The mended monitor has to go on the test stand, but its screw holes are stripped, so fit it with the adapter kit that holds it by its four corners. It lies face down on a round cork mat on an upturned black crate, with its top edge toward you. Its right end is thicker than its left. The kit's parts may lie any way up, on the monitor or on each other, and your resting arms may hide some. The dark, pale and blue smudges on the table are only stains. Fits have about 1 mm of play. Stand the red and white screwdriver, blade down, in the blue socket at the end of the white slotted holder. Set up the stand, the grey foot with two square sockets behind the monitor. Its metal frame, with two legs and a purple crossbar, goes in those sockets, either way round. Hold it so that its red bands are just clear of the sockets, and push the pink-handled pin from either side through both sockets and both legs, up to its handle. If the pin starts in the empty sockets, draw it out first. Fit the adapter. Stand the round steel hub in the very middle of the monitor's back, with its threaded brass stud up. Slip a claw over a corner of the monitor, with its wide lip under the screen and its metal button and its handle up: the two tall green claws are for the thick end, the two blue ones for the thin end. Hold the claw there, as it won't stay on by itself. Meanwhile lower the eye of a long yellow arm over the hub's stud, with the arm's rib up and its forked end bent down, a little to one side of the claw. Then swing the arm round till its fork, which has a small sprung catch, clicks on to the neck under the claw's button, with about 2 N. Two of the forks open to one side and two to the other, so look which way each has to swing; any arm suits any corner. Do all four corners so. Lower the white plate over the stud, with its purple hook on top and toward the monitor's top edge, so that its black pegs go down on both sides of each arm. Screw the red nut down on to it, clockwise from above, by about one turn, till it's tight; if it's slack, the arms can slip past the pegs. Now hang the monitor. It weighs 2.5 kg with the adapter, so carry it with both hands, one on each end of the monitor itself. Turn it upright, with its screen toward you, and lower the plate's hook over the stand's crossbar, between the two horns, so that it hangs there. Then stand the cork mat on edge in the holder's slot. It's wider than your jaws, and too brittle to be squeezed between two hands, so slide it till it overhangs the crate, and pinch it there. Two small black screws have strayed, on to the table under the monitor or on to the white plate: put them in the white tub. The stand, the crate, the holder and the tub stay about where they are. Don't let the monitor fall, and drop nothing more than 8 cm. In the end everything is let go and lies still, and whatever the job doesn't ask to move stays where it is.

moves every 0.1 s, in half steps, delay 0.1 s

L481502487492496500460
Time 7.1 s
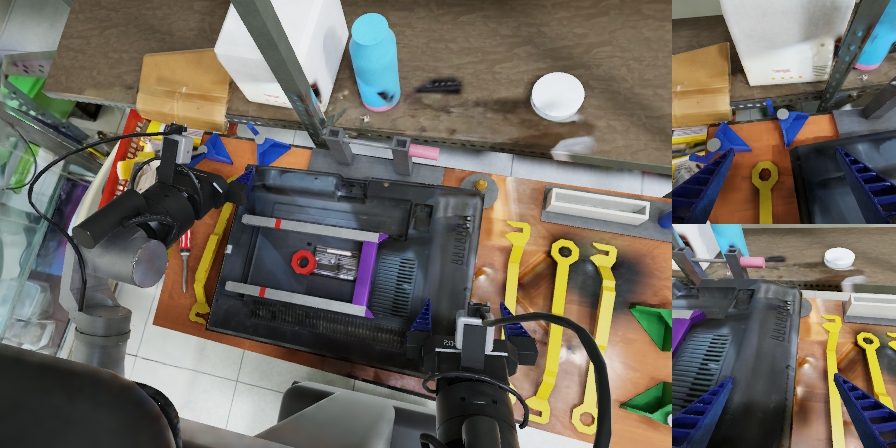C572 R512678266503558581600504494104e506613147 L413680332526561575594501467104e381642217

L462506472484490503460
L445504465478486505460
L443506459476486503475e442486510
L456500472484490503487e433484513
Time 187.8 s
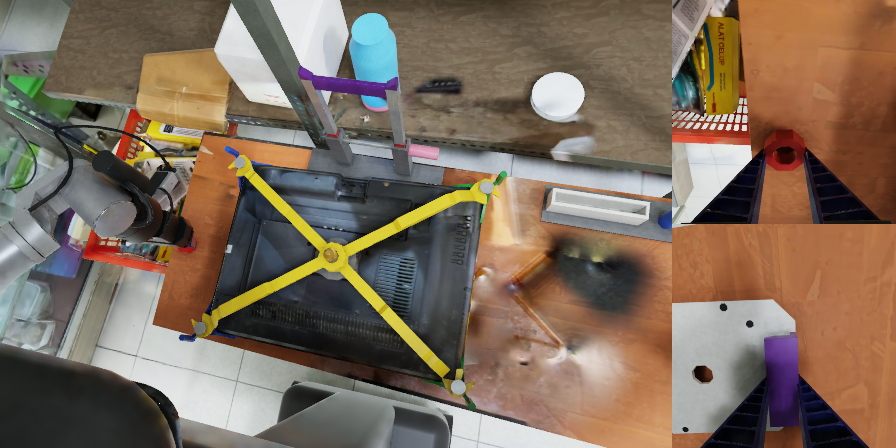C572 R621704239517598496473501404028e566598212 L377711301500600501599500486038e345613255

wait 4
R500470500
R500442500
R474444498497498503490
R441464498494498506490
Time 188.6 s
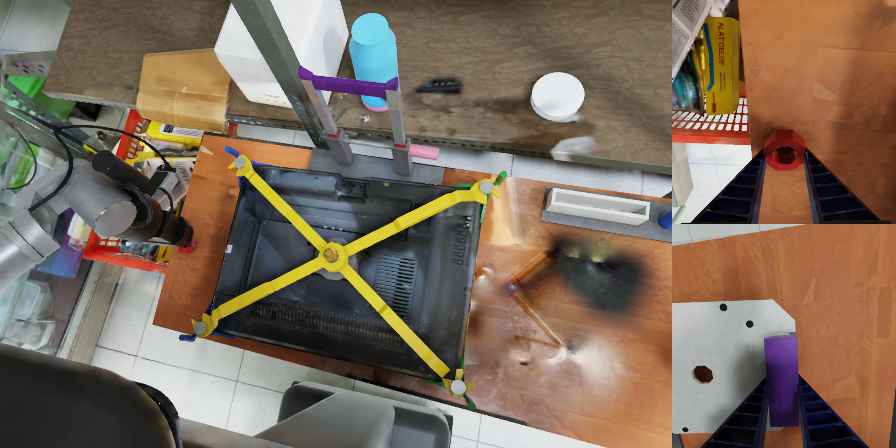C572 R621696239517598495472500404028e568592208 L377711301500600501599500486038e345613255

R442480497494496506490
R444492494491494505490
R433498494491496505490
R423502495492496507490
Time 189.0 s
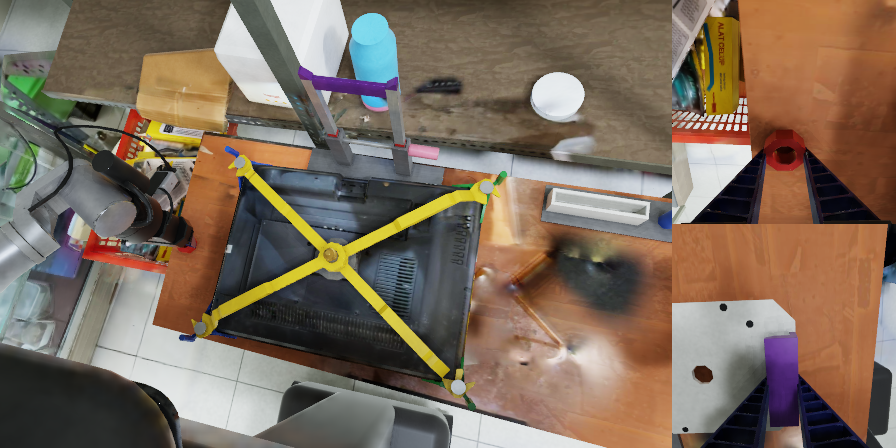C572 R609692239514599491474495404028e570583204 L377711301500600501599500486038e345613255

R454502493495498504490
R455500497497498503490
R442498501496498501490
R424500505495496504490
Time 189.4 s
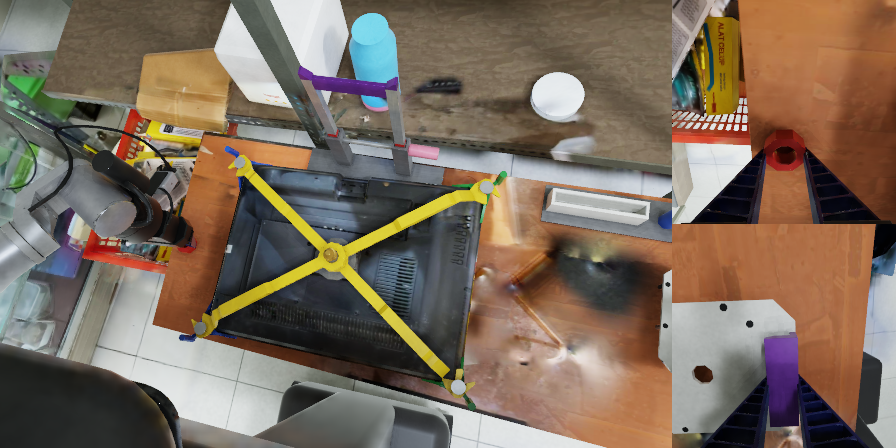C572 R598692239512599487474491404028e571580203 L377711301500600501599500486038e345613255

R453500502
R456498505
R444498507499498496490
R424500511
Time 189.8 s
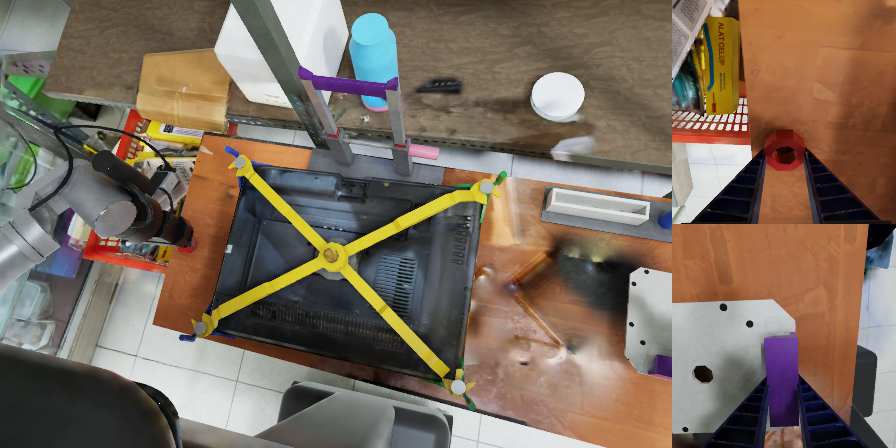C572 R586692240511598486475489404028e571578203 L377711301500600501599500486038e345613255

R452498507
R456498505e500508494
R442498508501498497490e499514496
R420502512
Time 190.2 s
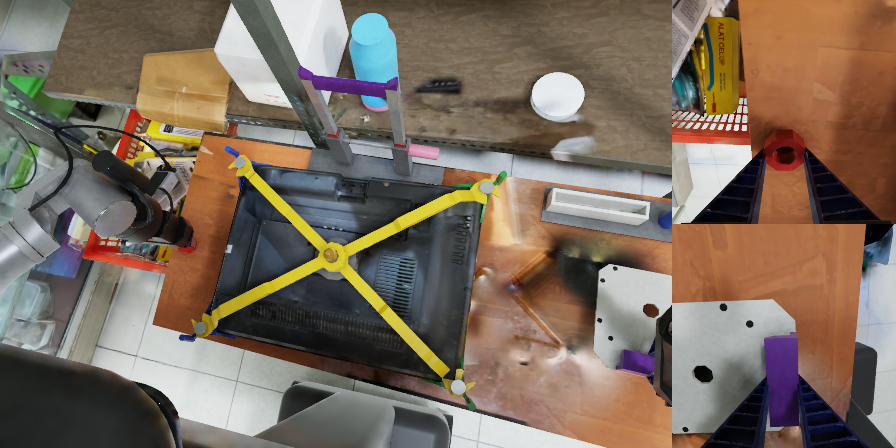C572 R575692241513598486476489403028e571578202 L377711301500600501599500486038e345613255

R452500507
R455502510502498499490
R443504512505500496490
R421508514506498498490
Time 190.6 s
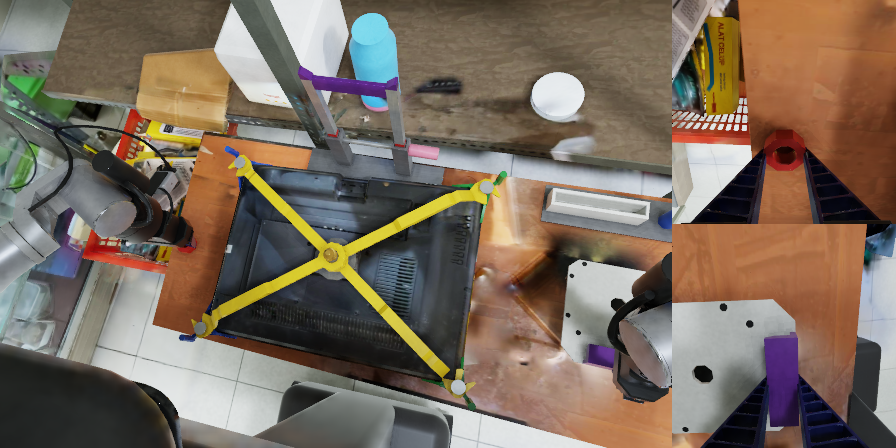C572 R564693244514598488476491403028e571581203 L377711301500600501599500486038e345613255

R452504509
R451506511506498500490
R448510514510500497490
R436512509508498500490
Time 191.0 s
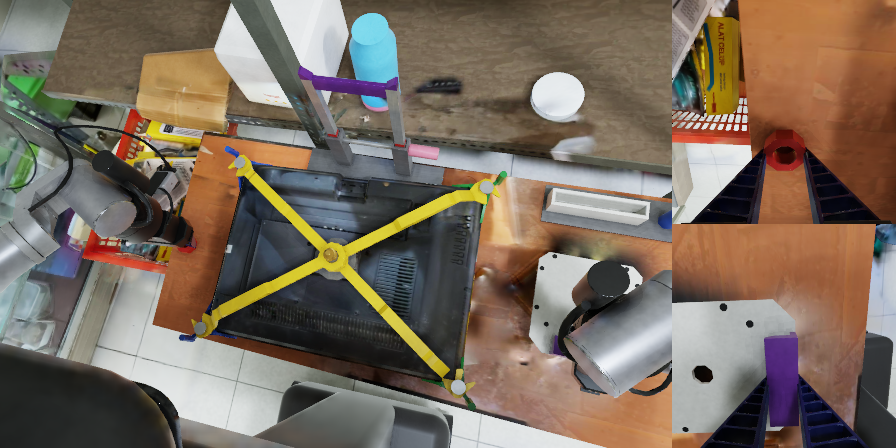C572 R553694247517598492476496403028e570586204 L377711301500600501599500486038e345613255

R456508505
R474516504503500501490
R489524504
R495526497
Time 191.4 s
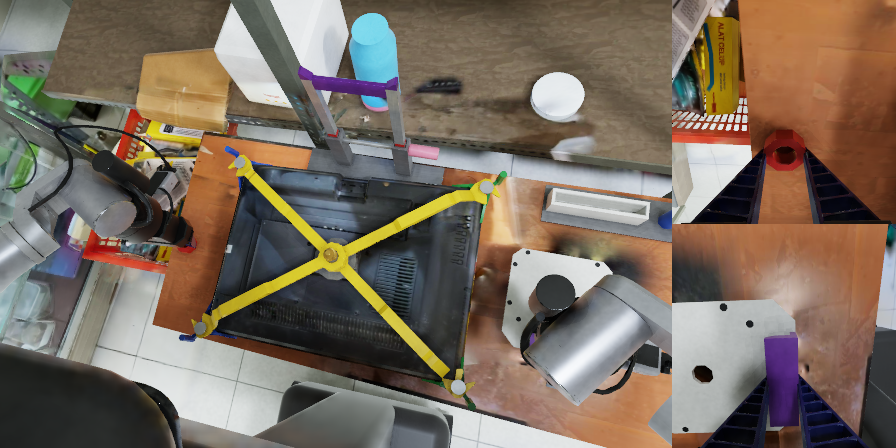C572 R545697249517598496477500403028e569591205 L377711301500600501599500486038e345613255

R494522495
R495518497e494522494
R497512497e496516493
R499510498
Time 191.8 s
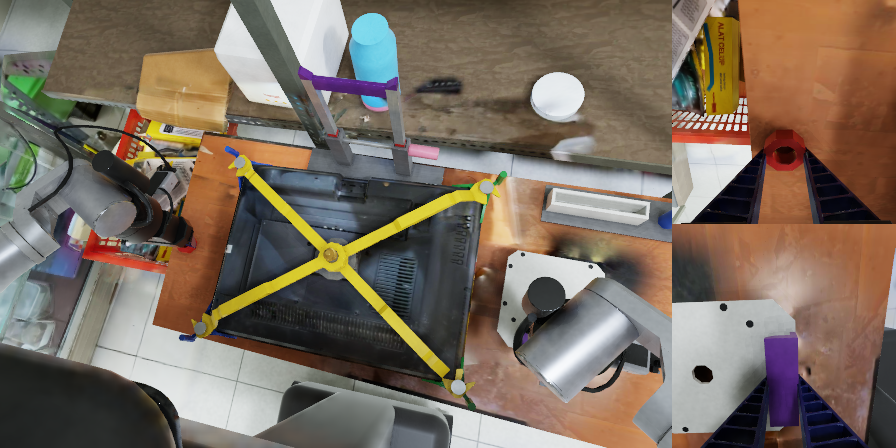C572 R544701249517599496477500403028e567596205 L377711301500600501599500486038e345613255

R502510499
R499512498
R499512496
R499510496
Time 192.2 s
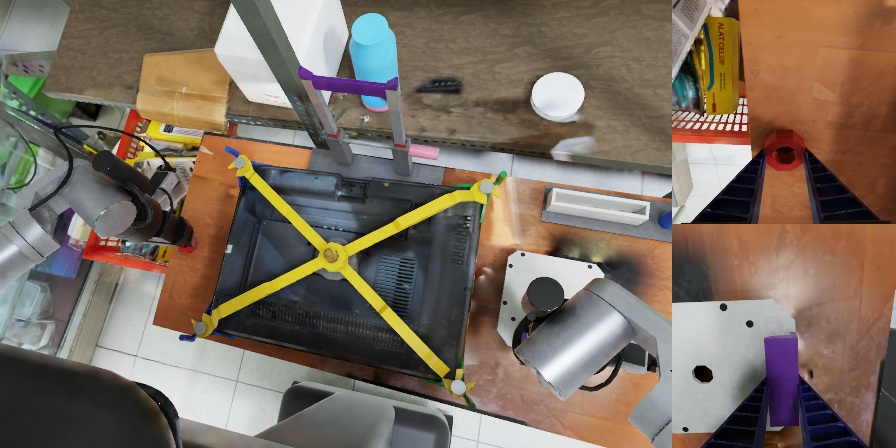C572 R545703249517598496476500403028e567597204 L377711301500600501599500486038e345613255

R499506496
R499502498
R499502496
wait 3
R499500498502500499526
R499500498502500499526
